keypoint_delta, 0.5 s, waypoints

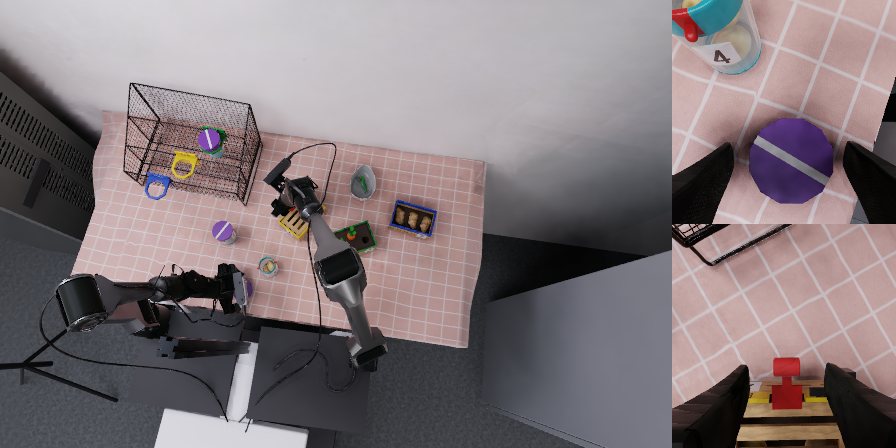R -143 1137 426, -25 95 20, 63 0 78, 55. L -273 1192 163, 40 91 8, 20 0 -98, 84. Camera 1212, 1 96 29, 100 -1 0

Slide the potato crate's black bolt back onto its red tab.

R508505509472501465528501534 L500500500486500563514500433
